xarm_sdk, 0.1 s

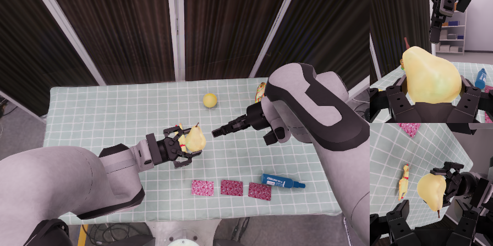R 453 -105 252, -12 73 -67, -51 53 68, 68. L 437 -23 178, 38 -92 -11, -93 -37 -6, 69. Camera 198 -12 915, 38 3 -92, 5 -100 -1
right.set_servo_cartesian([452.7, -104.6, 252.1, 134.7, 17.8, -153.7])
right.set_gripper_position(678)
left.set_servo_cartesian([437.0, -22.8, 177.8, -152.0, -82.8, -95.8])
left.set_gripper_position(690)

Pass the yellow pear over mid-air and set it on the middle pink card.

right.set_servo_cartesian([454.7, -105.8, 255.2, 134.8, 18.1, -153.4])
left.set_servo_cartesian([442.8, -26.6, 186.7, -134.3, -83.1, -112.9])
left.set_gripper_position(292)
